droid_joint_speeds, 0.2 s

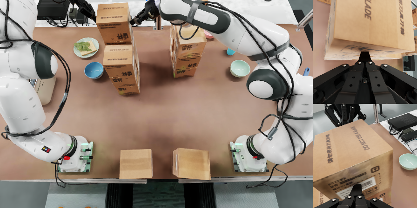R joints 34 35 13 -68 37 140 -45, 574 144 436, 11 78 -61, 94 -29 -19, 0. L joints -28 30 37 -66 -54 65 74, 581 322 436, -37 -58 -73, -87 -6 49, 1. Camera -96 15 1025, 36 1 -93, 0 -100 -1

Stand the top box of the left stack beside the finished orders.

[0.02, 0.05, 0.02, 0.07, 0.02, -0.01, 0.01, 1.00, -0.02, -0.01, -0.03, -0.03, -0.05, 0.04, -0.02, 1.00]
